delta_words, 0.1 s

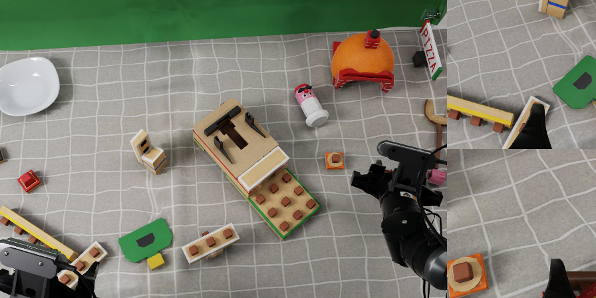R 297 868 318, 19 69 70, 97 -1 -26, 42. L -218 760 134, 19 72 67, 96 0 -27, 57. Camera 929, 0 92 38, 100 0 0

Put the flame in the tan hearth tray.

R up 6 tipaway 1 close 14 L right 0 tipaway 0 open 1
